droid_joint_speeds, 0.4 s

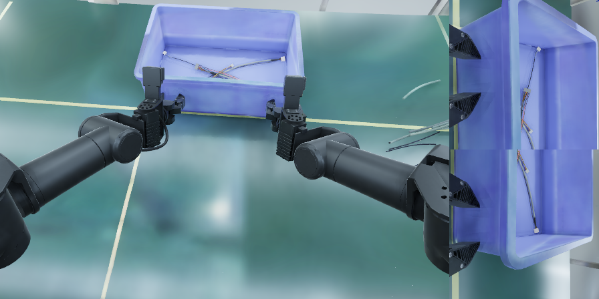R joints 102 -155 -68 -65 -113 -6 -38, 714 -149 106, 81 -3 -58, -3 -100 0, 48. L joints -70 29 -91 -62 95 10 30, 723 189 102, 81 -3 -59, -4 -100 0, 48. Camera 164 -3 834, 47 3 -88, 5 -100 0

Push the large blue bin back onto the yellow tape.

[0.00, 0.00, -0.01, 0.00, 0.00, 0.01, 0.00, 0.56, 0.06, -0.01, 0.14, 0.01, -0.11, 0.07, 0.00, 0.57]
